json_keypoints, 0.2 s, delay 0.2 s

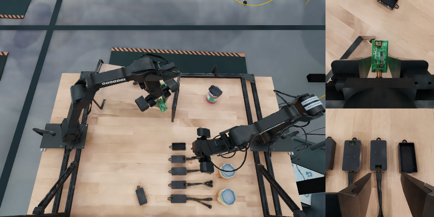R -86 -114 98, 0 58 -82, 100 2 1, 33. L 110 35 193, -11 -22 -97, -54 83 -13, 29. Camera -301 31 1027, 42 0 -91, 1 -100 1
{"right": {"points": [-85.4, -183.6, 196.0, -112.6, -114.7, 98.0, -59.3, -113.6, 98.5]}, "left": {"points": [122.5, 61.6, 309.8, 96.4, 55.6, 190.2, 123.0, 14.4, 196.7]}}

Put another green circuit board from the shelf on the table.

{"right": {"points": [-82.4, -198.5, 198.2, -109.7, -122.8, 105.4, -57.4, -121.8, 105.6]}, "left": {"points": [62.0, 68.1, 315.4, 47.9, 56.8, 196.4, 44.3, 37.6, 200.3]}}
